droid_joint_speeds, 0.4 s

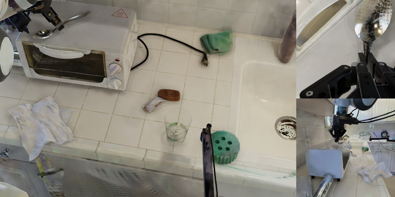R joints 4 13 12 -111 -28 135 69, 652 124 230, 29 -21 -93, 59 81 0, 10. Camera -229 -458 1151, 58 18 -79, 30 -95 0

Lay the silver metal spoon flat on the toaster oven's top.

[0.00, -0.01, 0.00, -0.02, -0.01, 0.02, 0.00, 0.96]
